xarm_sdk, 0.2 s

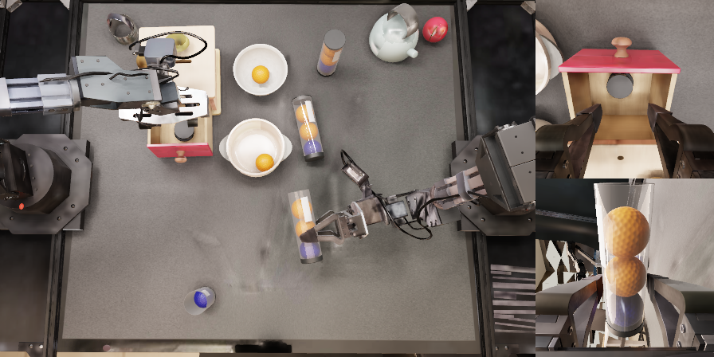R -108 -63 91, -24 97 -10, 17 -6 -98, 41. L 109 186 106, 14 3 -99, -6 100 2, 50. Camera -155 9 943, 18 0 -98, 0 -100 0
right.set_servo_cartesian([-107.5, -63.2, 91.4, -95.9, -8.7, 14.7])
right.set_gripper_position(551)
left.set_servo_cartesian([109.3, 186.3, 106.3, 178.9, 7.9, -176.8])
left.set_gripper_position(675)

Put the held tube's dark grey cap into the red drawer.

right.set_servo_cartesian([-107.5, -63.1, 91.4, -95.9, -8.7, 14.7])
right.set_gripper_position(0)
left.set_servo_cartesian([109.3, 181.6, 120.1, 179.9, 7.8, -177.3])
left.set_gripper_position(480)
